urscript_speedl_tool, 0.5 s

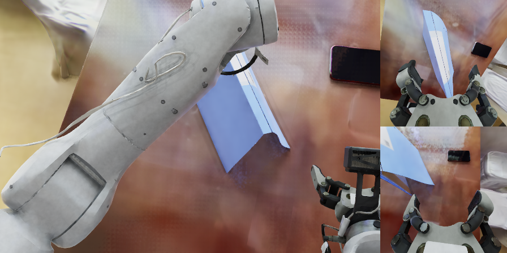R 280 814 192, 7 56 83, 100 0 -9, 121. L 76 745 425, 7 89 44, 97 -16 16, 116. Camera 1015, 0 95 32, 100 0 0

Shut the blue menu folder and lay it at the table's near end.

speedl(in_tool([0.000, 0.000, 0.000, 0.00, 0.00, 0.00]), a=5) # right
rq_move(0) # right
speedl(in_tool([-0.042, -0.013, 0.106, 0.08, 0.02, -0.15]), a=5) # left
rq_move(32) # left
